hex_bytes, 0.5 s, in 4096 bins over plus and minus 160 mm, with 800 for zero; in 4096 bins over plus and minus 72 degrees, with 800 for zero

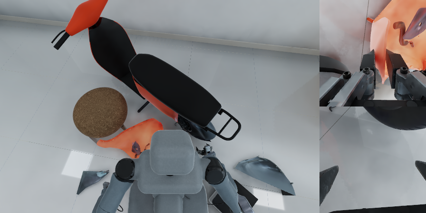R 350 1503 386, -22 61 76, 96 2 27, 101. L -279 1430 158, 30 77 57, -3 -59 81, 14. Camera 1587, -2 88 47, 100 2 0

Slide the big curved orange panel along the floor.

9CD3D77609C77D18A334099A7016A38267A687DFFF
